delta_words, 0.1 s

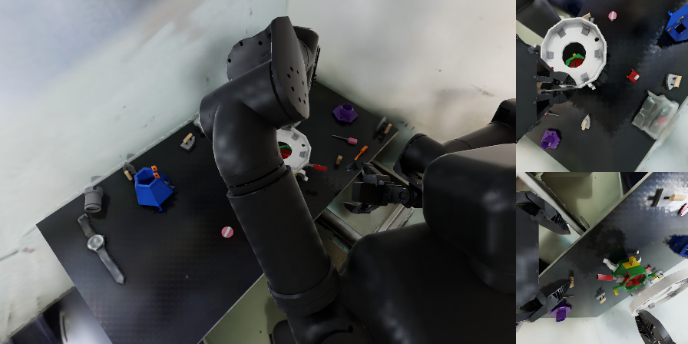R 267 740 444, -45 72 53, 6 -57 82, 94. L 89 609 569, 1 100 0, 26 0 97, 4. Camera 767, 1 83 56, 100 -1 0

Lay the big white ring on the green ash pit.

R right 0 L right 10 down 3 away 6 cw 1 close 4
